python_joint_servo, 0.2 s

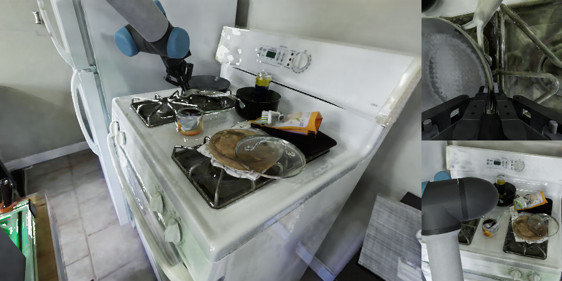R joints -156 -53 93 -151 -100 115, 637 386 73, 40 -2 -92, -92 5 -40, 5. Camera 256 -346 350, 49 68 -54, 83 -55 5
arm.servo_j([-2.717, -0.921, 1.615, -2.636, -1.752, 2.014])
arm.gripper.move(0.005)

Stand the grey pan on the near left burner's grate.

arm.servo_j([-2.716, -0.940, 1.613, -2.614, -1.752, 2.015])
arm.gripper.move(0.000)
